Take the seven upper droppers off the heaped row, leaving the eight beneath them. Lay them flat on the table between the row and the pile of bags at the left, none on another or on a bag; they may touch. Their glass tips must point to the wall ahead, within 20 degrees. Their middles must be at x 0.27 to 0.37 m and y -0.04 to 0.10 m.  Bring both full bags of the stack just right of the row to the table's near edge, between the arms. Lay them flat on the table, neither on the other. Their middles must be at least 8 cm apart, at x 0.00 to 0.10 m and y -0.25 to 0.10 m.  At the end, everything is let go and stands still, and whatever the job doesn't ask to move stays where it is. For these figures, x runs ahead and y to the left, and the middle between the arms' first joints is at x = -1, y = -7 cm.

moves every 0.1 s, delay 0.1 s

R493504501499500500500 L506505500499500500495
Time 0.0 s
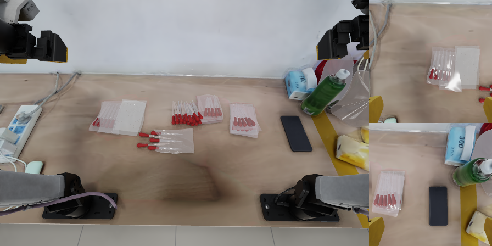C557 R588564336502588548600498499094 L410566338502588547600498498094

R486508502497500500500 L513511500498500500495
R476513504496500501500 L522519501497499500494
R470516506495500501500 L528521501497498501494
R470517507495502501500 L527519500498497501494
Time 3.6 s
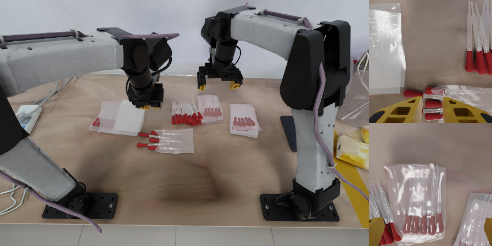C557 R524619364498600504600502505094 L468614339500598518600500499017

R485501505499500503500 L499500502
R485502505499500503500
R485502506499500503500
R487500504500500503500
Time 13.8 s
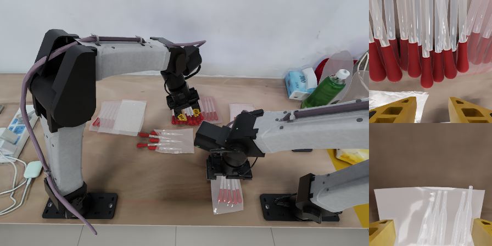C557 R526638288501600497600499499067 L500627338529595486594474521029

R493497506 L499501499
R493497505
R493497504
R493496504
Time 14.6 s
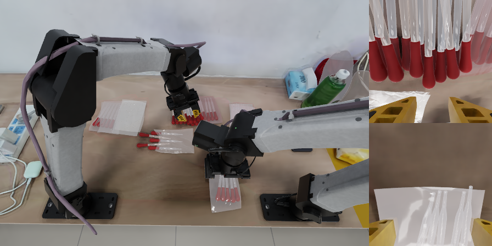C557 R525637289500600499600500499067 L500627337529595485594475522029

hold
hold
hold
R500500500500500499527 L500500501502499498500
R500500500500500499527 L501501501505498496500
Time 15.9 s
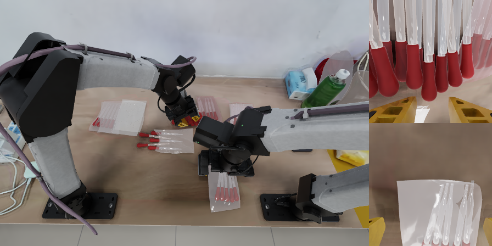C557 R522632290493600503600507499093 L501632336542591500588459522029

R511463512503500501500 L499486502510495493500
R518468521504500500500 L499486503509496494500
R522476523505500499500 L500486504508496495500
R525481526506498499500 L499486504507497496500
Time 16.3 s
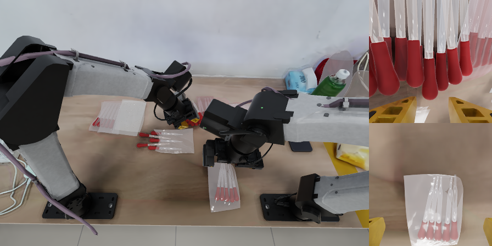C557 R526621293493600505600507497093 L501632335547588508585452522029

R529484527507497498500 L499485504506498497500
R532485529507496497500 L500484505505498497500
R523488521506495498500 L501484506505499497500
R520489518505495499500 L501484506505499497500
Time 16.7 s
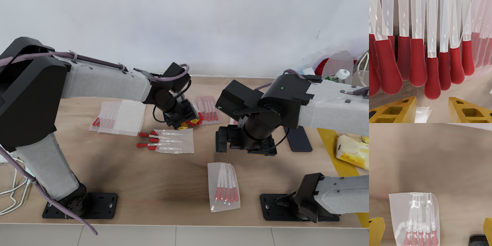C557 R535617302496599510600504495093 L501632335548587509584451523029

R519490516504496499500 L500487505505499498500
R520489516504497498500 L499493503503499499500
R517490514504496499500 L499499501
R514491512504496499500
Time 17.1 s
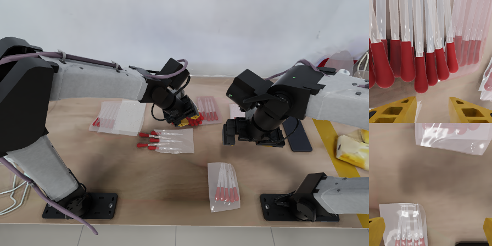C557 R540616306498599513600502496093 L501628336550585514583448521029

R512492510503497499500
R511492508503497499500
R510493507503498500500
R510493507503498500500
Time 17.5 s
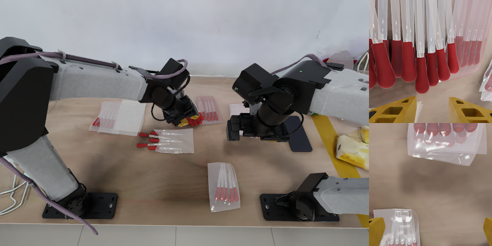C557 R543615309500599514600501497093 L501628336550586514583448522029

R510493507503498500500
R510493506
R507493504
R505494502
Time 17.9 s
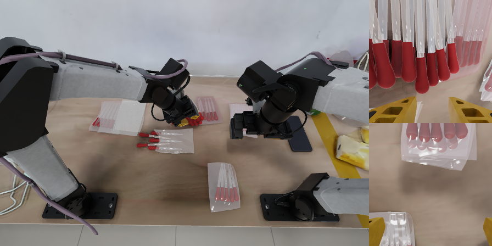C557 R546614311501599515600500498093 L501628336550586514583448522029

R503494502
R503494502
R503494502
R504495501
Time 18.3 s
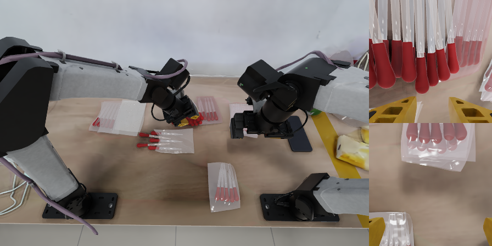C557 R546614311501599515600500499093 L501628336550586514583448522029

R503496501
R502498500
hold
hold
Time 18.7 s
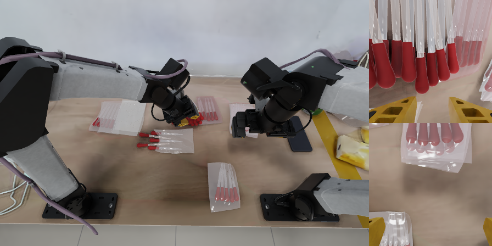C557 R547613311500599517600500499093 L501628336550586514583448522029

hold
L501503500
L502505500500501500500
L501508500
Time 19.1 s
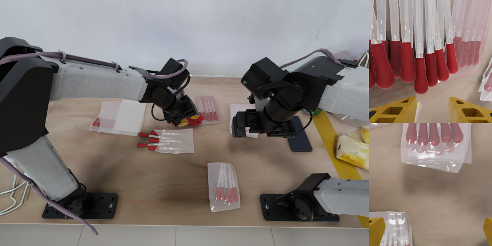C557 R547613311500599517600500500093 L502628337550585514583448521029

L500512499498501502500
L499515498497501503500
L499516498497501503500
L499514499498501502500
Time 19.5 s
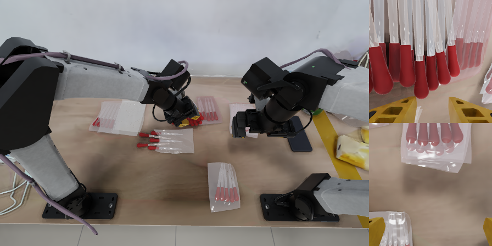C557 R547613311500599517600500500093 L502630337550586514583448522029

L500512499498501502500
L499510499
L499509499
L499507499499501501495
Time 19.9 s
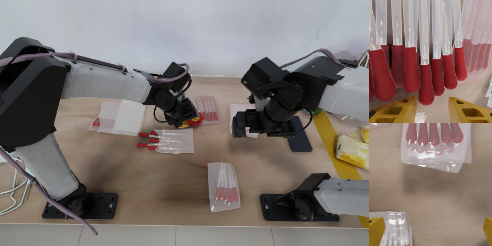C557 R547613311500599517600500500093 L502632337549586513583449522029

L499506499499501501495
L499506499499501501494
L499506499499501502494
L499505499499500502494
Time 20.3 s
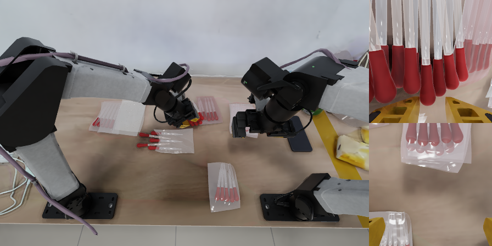C557 R547613311500599517600500499093 L502632337549586513583450522021

L499503500500500501494
L500500500500501500494
L500500499500501500494
L500500500500500500495
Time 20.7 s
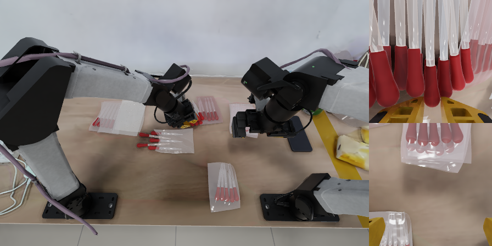C557 R547613311500599517600500499093 L502633337548587512584450522014

L500500500500500500495
L500500500500500500495
L500500500500500500507
hold
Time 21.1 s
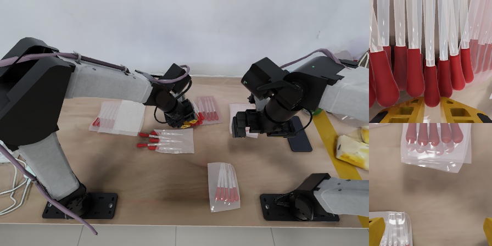C557 R547613311500599517600500499093 L502633337548587512584450522013

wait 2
L500497500
L501493501501500499500
L502486502503500497500
L503480503504500496500
L503474504505500495500
L504468504506500494500
L494469504507501499500
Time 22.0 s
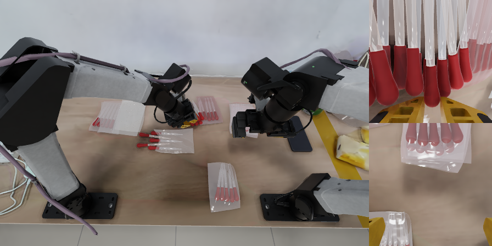C557 R547613311500599517600500499093 L502632337549586513584450522013

L483473502507502505500
L473477502508504510500
L468477506510505511500
L463478509511505512500
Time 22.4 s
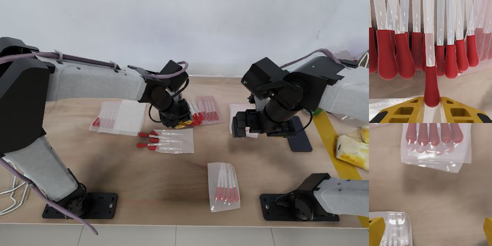C557 R547613311500599517600500499093 L496630333542590511589457518013

L459479512512505513500
L455483511512505514500
L453488509512505515500
L465491507510503511500
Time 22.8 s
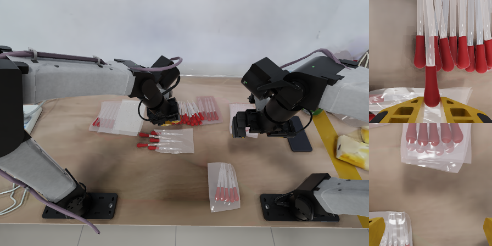C557 R547613311500599517600500499093 L484627333528595514595470510013

L463494505509503512500
L461495504508503513500
L464494504506502512500
L468494505507502510500
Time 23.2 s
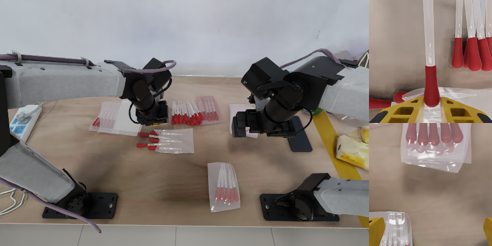C557 R547613311500599517600500499093 L473628333516597518599483504013

L472495505507502509500
L472496504506501509500
L476495505506500507500
L480496504505500505500
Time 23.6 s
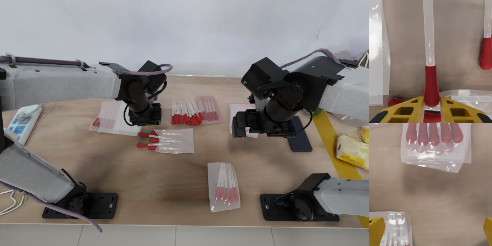C557 R547613311500599517600500499093 L466629333507598520600493500013

L484497503504499503500
L487497504503499501500
L488498505503498500500
L489498506504498500500
